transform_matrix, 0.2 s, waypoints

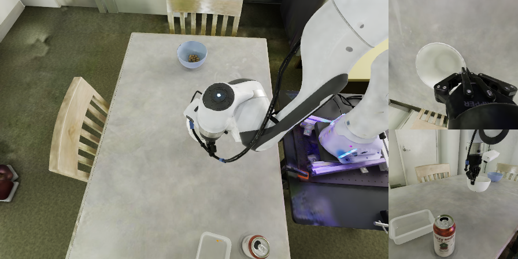R 513 61 113, 1 -13 -99, -17 98 -13, 6. Camera 540 395 852, 4 -45 -89, -100 -7 0
matrix: -0.985 -0.171 0.006 0.513 -0.170 0.976 -0.134 0.061 0.017 -0.133 -0.991 0.113; gripper: 0.006

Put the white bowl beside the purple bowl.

matrix: -0.984 -0.177 0.024 0.493 -0.178 0.974 -0.141 -0.017 0.002 -0.143 -0.990 0.121; gripper: 0.000
